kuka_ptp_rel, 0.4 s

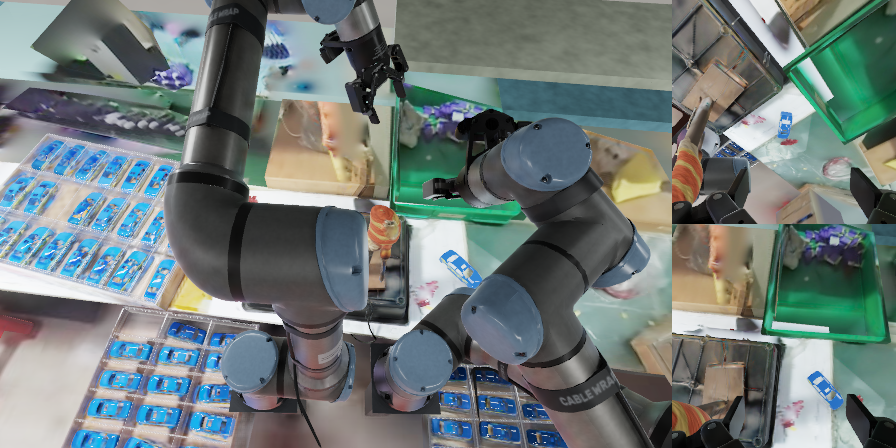R joints -48 -34 -114 -102 72 37, 265 -229 404, 46 -2 -89, 1 -100 2, 88. L joints -94 -98 -66 -119 65 -49, 460 -110 430, -23 -41 -88, 75 -65 11, 88. Camera -136 -4 966, 51 0 -86, 1 -100 0

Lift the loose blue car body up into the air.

L: PTP_REL {A1 -1.00, A2 -0.75, A3 0.69, A4 -0.41, A5 -0.09, A6 -2.13}
